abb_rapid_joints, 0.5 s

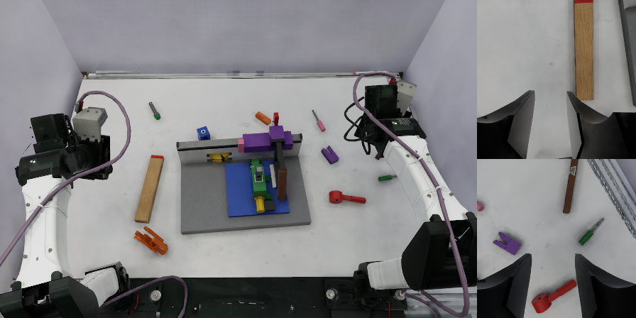R joints 4 80 69 -37 28 23, 359 -351 200, 62 -43 -66, -53 -85 5, 46. L joints 14 64 62 -51 15 19, 271 345 201, 64 -10 -76, -15 -99 0, 35. Camera -168 9 954, 52 0 -86, -1 -100 0
T_ROB_R: MoveAbsJ [4.0,80.2,69.0,-37.2,27.6,23.3], vmax, fine, tool0;
T_ROB_R: g_MoveTo 46.4;
T_ROB_L: MoveAbsJ [14.4,64.1,62.4,-50.7,15.0,18.9], vmax, fine, tool0;
T_ROB_L: g_MoveTo 35.4;

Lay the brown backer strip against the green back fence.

T_ROB_R: MoveAbsJ [-5.3,91.8,68.5,-23.6,22.3,20.7], vmax, fine, tool0;
T_ROB_R: g_MoveTo 47.1;
T_ROB_L: g_MoveTo 35.5;
